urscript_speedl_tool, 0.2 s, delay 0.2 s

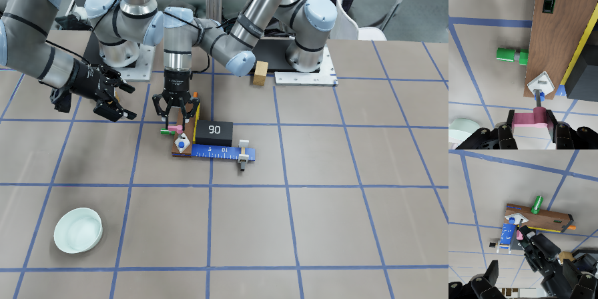R -214 585 479, 65 74 14, -20 0 98, 87. L -117 700 491, -7 81 -59, 99 10 3, 45. Camera 803, 4 86 51, 100 -5 0

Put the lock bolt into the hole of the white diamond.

speedl(in_tool([0.000, 0.000, 0.000, 0.00, 0.00, 0.00]), a=5) # right
rq_move(1) # right
speedl(in_tool([-0.003, 0.000, 0.002, 0.00, 0.01, -0.02]), a=5) # left
rq_move(240) # left
